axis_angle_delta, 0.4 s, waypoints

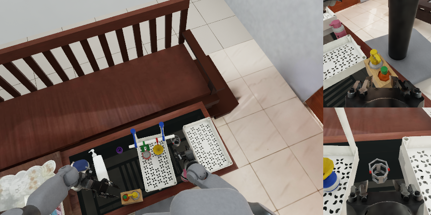R 478 -58 54, 67 20 -71, 28 -96 -1, 58. L 213 295 146, -20 -68 -71, -94 35 -7, 38. Camera 65 52 1461, 44 -1 -90, -3 -100 -1

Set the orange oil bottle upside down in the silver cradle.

right position: 0.1 -0.1 0.0; rotation: -0.59 -0.71 0.38 0.2; gripper: 5.8
left position: -0.4 0.7 -0.5; rotation: 0.28 0.96 -0.10 3.7; gripper: 3.9
